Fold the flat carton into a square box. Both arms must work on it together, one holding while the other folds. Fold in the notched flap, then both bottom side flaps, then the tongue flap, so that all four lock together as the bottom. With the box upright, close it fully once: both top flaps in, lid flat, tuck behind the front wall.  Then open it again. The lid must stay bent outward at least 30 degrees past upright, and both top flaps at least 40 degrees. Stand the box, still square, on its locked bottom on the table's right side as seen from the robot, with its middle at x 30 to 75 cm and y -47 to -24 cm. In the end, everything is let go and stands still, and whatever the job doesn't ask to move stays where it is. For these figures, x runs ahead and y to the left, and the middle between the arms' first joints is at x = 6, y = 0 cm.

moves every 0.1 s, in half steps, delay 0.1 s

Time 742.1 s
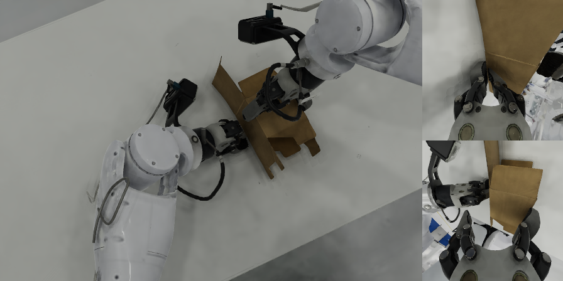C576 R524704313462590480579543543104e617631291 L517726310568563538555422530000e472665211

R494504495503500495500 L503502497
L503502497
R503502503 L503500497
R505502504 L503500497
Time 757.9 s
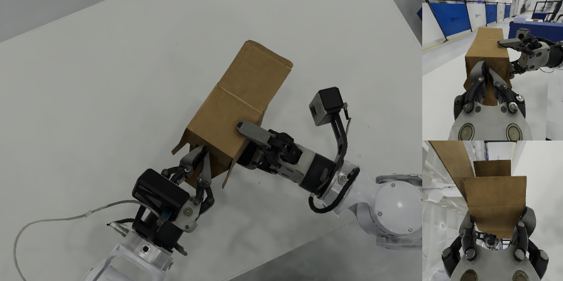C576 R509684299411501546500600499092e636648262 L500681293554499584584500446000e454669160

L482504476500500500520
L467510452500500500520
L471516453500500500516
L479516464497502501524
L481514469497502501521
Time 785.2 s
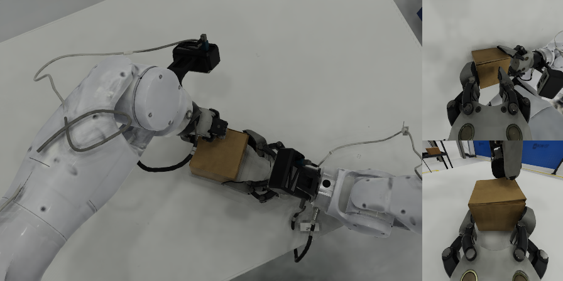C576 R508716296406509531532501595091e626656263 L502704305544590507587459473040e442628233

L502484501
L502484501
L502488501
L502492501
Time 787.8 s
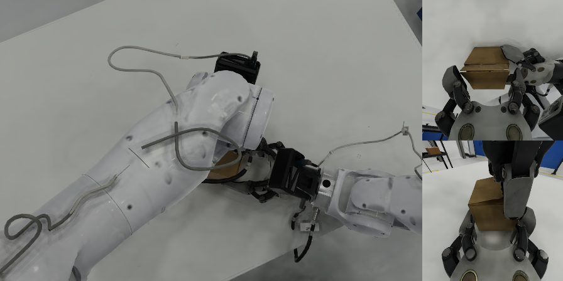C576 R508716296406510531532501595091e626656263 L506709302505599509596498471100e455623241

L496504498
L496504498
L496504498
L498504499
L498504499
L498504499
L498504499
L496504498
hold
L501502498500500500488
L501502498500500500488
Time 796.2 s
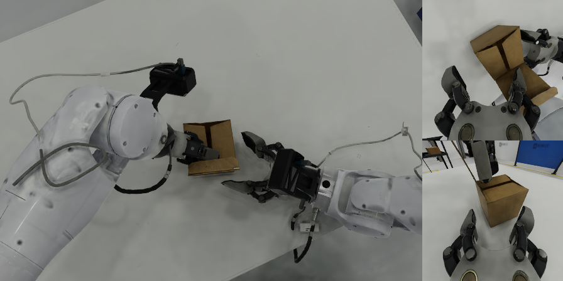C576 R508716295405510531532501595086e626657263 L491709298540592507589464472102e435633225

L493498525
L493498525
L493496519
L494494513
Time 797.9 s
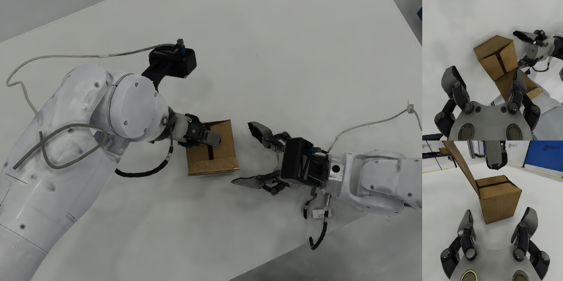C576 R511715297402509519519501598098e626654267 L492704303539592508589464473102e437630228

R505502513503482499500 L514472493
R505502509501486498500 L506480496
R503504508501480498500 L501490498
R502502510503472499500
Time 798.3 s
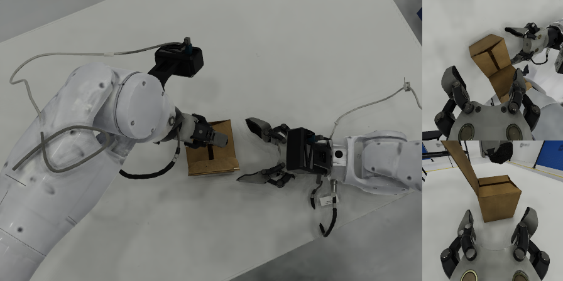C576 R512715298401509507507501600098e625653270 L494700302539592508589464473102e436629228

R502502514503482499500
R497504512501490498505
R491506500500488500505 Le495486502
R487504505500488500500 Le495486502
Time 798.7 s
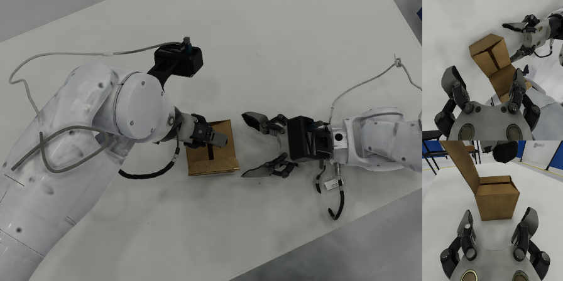C576 R512715300401509494494500600100e621652273 L495700302540592508589464473102e436629228

R488504508501490498500
R494504504501494498500
hold
R500504496
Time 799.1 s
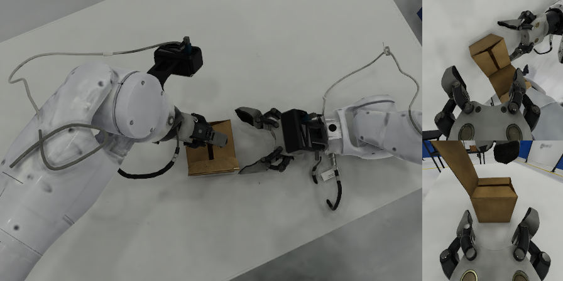C576 R510715302401509489489500599102e617653275 L494699302539592508589464473102e436627228

R500502496
R500502496
R500502496
R498502495
R498502495
R500502496
R500502496
R500502496
R500502496
R500502496
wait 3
R490500498
R482500496
R478498496
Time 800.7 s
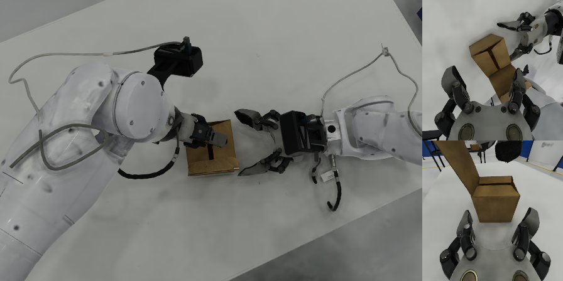C576 R509716301401510488488500599102e617653275 L494700302539592508589464473102e436627228

R486498502
R488498503
R487498505
R485498504
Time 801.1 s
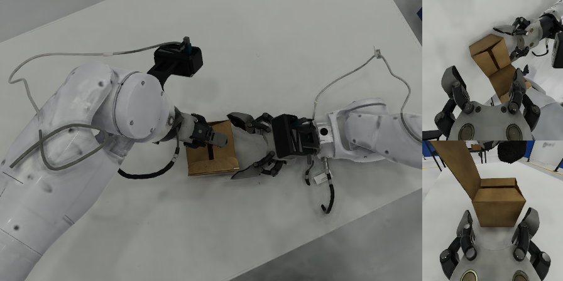C576 R506716299401510488488500599102e615654275 L494700302539592508589464473102e436627228

R485498504
R489498506
R495496506499504502494
R498498508499504502494
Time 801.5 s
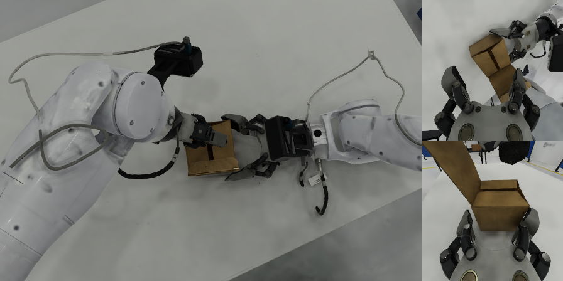C576 R504716299401510488488500599101e614655275 L494700302539592508589464473102e436627228

R499498506500502500489
R500498504500502500489
R500498504499502502491
R500498504499502502493
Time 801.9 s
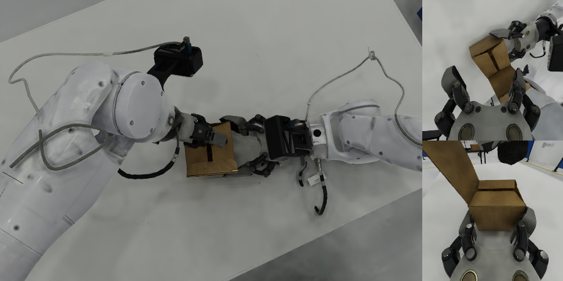C576 R504716299401510488488500599092e614655275 L494700302539592508589464473102e436627228

R500500504500502500494
R500498504500502500494
R500498504499502502504
R500498504
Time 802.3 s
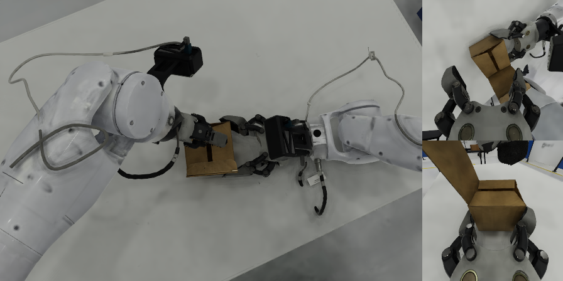C576 R503716299401510489489500599092e614655275 L494700302539592508589464473102e436627228

R500498504
R500498504
R500498504
R500498504
R498498504
R498498504
R500498504
R500498504
R500498504
R500498504
R500498504
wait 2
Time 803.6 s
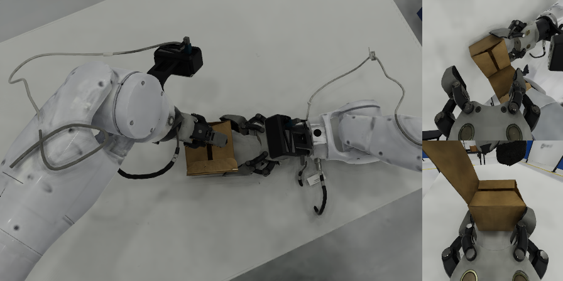C576 R503716300401509489489500599092e615655275 L494700302539592508589464473102e436627228

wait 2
R503494497500512500500
R507488494500524500500
R512492479498530499500
R512496475498534499500
R508498477497520501500
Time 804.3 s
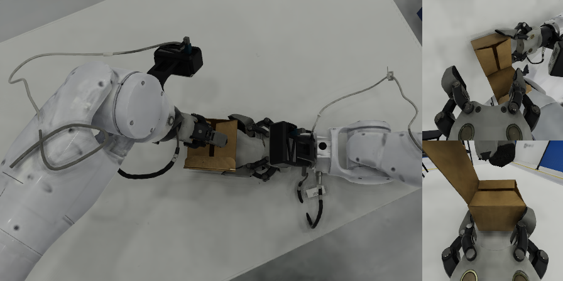C576 R505714300401510509509499600092e621654271 L494700302539592508589464473102e436627228

R507498479497516501500 L505498494
R509498491500520500500 L510496489499502502500
R508500482500520500500 L510496489
R506504487500514500500 L509496491499502502500
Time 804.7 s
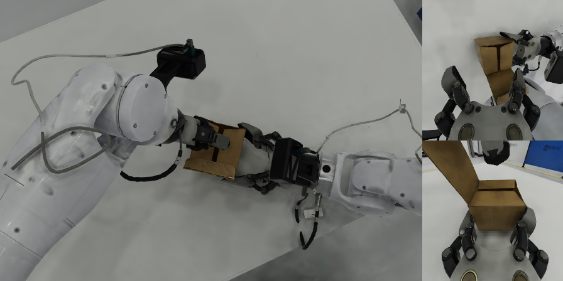C576 R507714297403509523523499597092e625655266 L495699301539592507589464472102e436627228

R504508491497508501500 L510494489498504504500
R503510495 L510494489e497484505
R500506496 L507496494e497484505
R499504497
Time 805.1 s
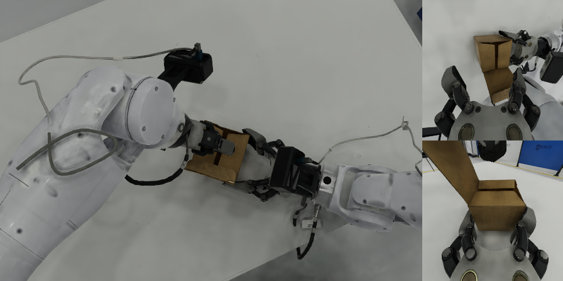C576 R508716296405509528529500596092e626656264 L497698299538592506589465471102e435626229

hold
hold
hold
R499500497500500500490 L500502487
L497506472502500501500
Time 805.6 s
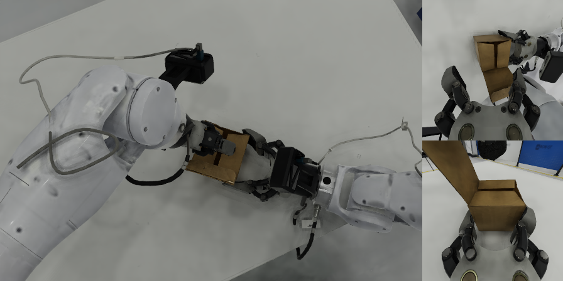C576 R508716296405509529529500596092e625656264 L497698298537593506589466471102e435625229

L497506479
L494506480505498498500
L493504481511496496500
L490504478511496496500
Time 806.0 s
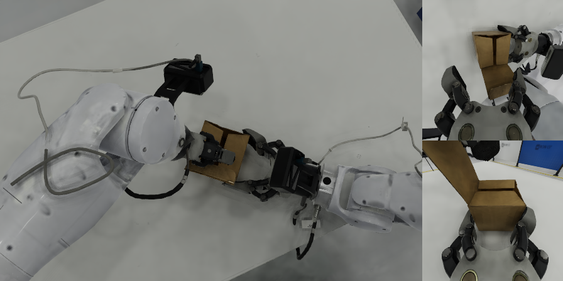C576 R508716296405509529529500596091e625656264 L497698295538592510589466470102e431625225

L493502486505496498500
L494502489506496496500
L496504489511496496500
L492506483513494495500
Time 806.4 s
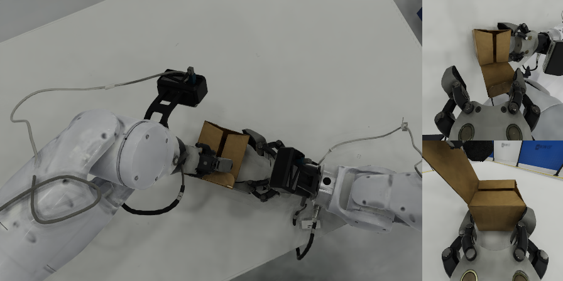C576 R508716296405509529529500596091e625656264 L496699292540590517589466470102e427627220

L492506483513494495500
L493506486510496498500
L497504492
L500502496
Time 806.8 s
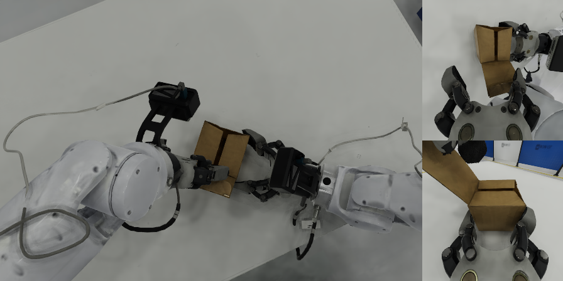C576 R508716296405509529529501596091e625656264 L495699290541588525590467471102e423628213

hold
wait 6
L497504492513494495500
L493510481525490489500
L486520467527488488500
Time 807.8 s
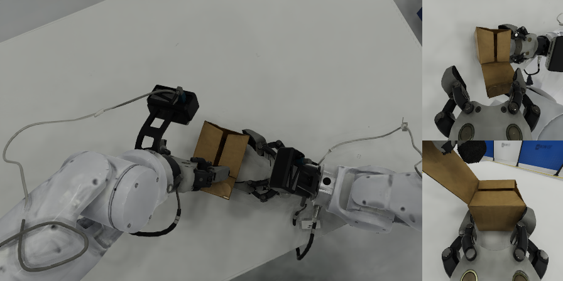C576 R508716296405509529529501596091e625656264 L495699290542584533590467470102e421630210

L484524468527488490500
L490520489501498498500
L494514513474508508500
L499496546471512511500
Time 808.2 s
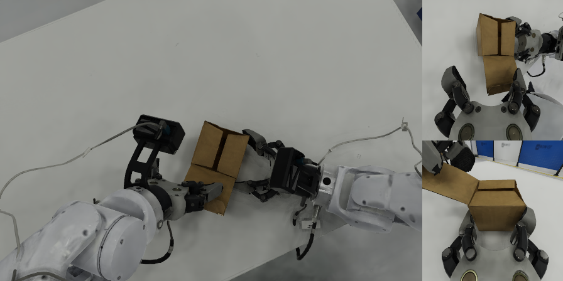C576 R508716296405509529529501596091e625656264 L492704285543581540590466472102e419632201

L503490554472514509500
L502502554474512508500
L502508554481508509500
L503512541486506507500
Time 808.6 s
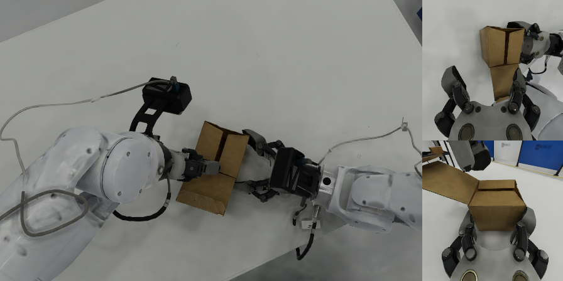C576 R508716296405509529529501596091e625656264 L491705294540589519589466472102e426629217

L504510530489506504500
L503508523492504503500
L502508521495504502500
L503506517
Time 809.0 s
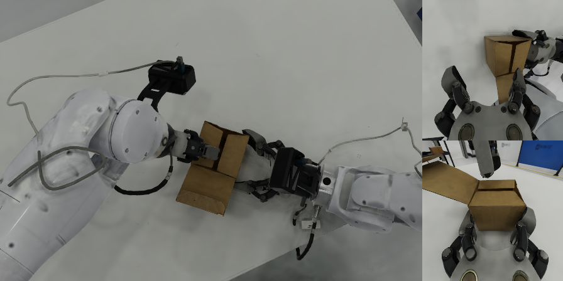C576 R508716296405509529529501596091e625656264 L491707299538592511590466471102e433629225

L500506515497502503500
L500506513495502502500
L502506514495502502500e524508515
L501504512
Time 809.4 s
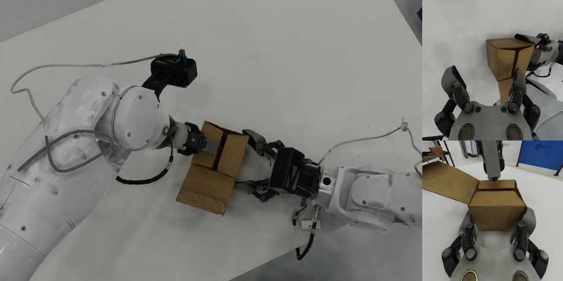C576 R508716296405509529529501596091e625656264 L491709302537593508590467471102e437629228

L506502505
hold
hold
hold
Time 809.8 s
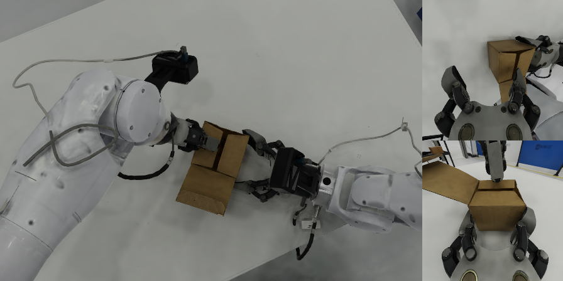C576 R508716296405509529529501596091e625656264 L491709303537593507590467471102e439630229

L502508501
L502516501502502501500
L502518501
L503514499503502499500
L505514498
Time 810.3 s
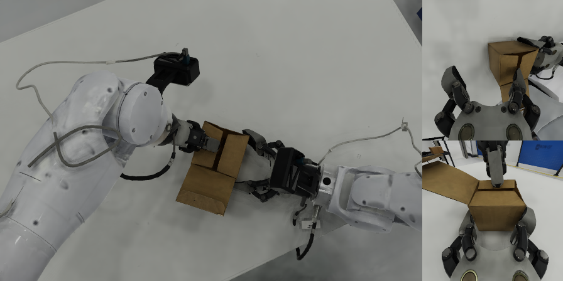C576 R508716296405509529529501596091e625656264 L491712303537593508589467470102e439631229

L506514496
L504510495
L505506498
L508506497
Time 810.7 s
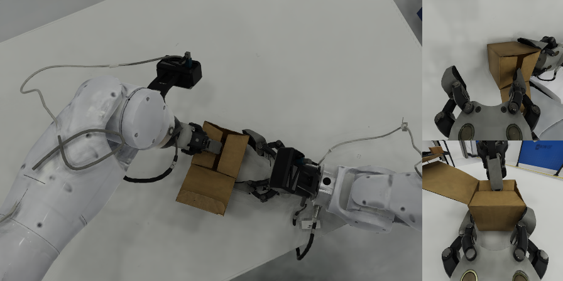C576 R508716296405509529529501596091e625656264 L492714303537592508589467469102e440632229

L505506498
L503504497
hold
hold
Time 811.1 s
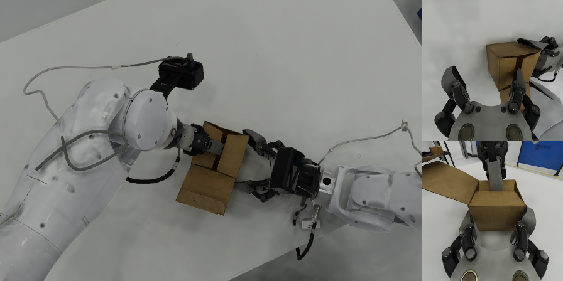C576 R508716296405509529529501596091e625656264 L493714303537592508589467469102e440632229

L503496499
L503490499
L505484498
L505480498
L517478497
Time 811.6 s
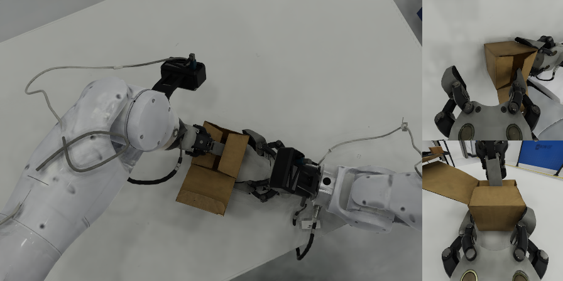C576 R508716296405509529529501596091e625656264 L494713302537593508589467469102e440632229

L525476494
L533478491
L533482491
L530488492
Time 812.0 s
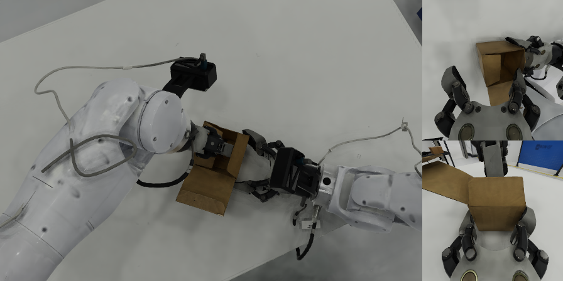C576 R508716296405509529529501596091e625656264 L499709300537593508589467470102e439631229

L522490495
L517494497
L517498497
L517500497
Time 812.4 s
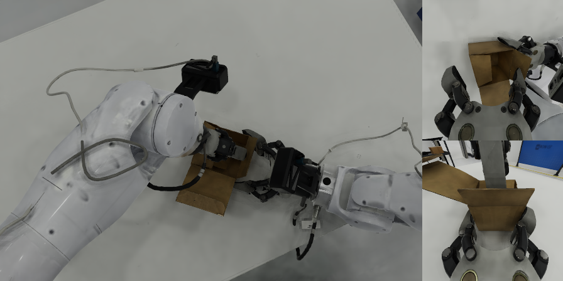C576 R508716296405509529529501596091e625656264 L503708299537593508589467470102e440631230

L518500495
L516502494
L516502494
L509502495
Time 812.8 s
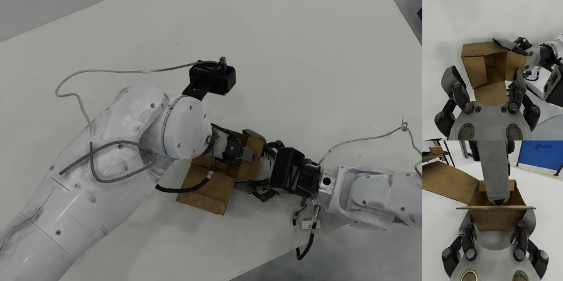C576 R508716296405509529529501596091e625656264 L506708298537592508589467469102e441632230

L503500497
hold
hold
hold
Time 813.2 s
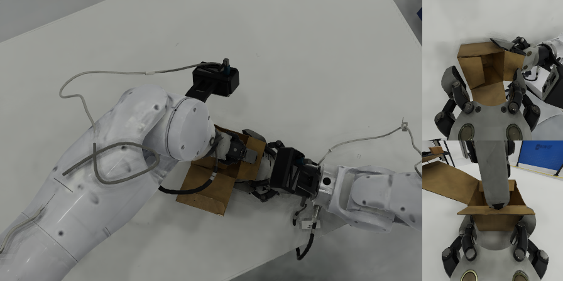C576 R508716296405509529529501596091e625656264 L507708298537592508589467469102e441631230

L480486506503498512500
L459470512506494525500
L467462514511498534491
L485468509512500536491
L501474503512502536482
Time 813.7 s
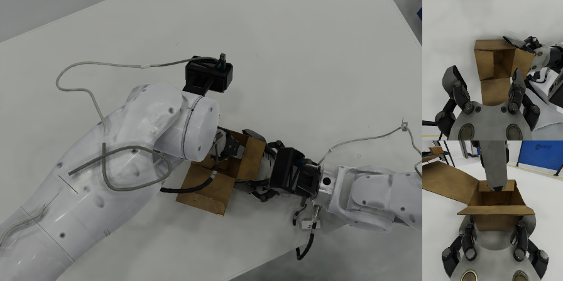C576 R508716296405509529529501596091e625656264 L500704299519597513595485472097e441626232

L501474503513504535487
L501478503512504536484
L500480504514502537491
L507486503514502537489
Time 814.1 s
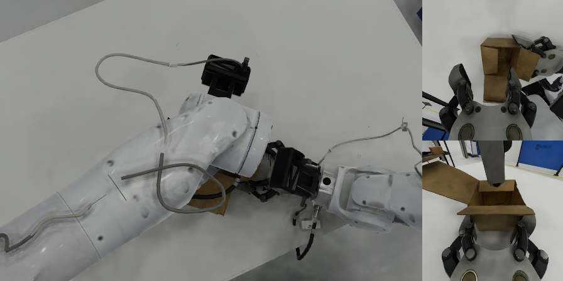C576 R508716296405509529529501596091e625656264 L499701299494598521595512472078e447620238

L508490502512502536493
L510496502512504536491
L507500503511502538494e582462531
L508504502511502538493e591468527
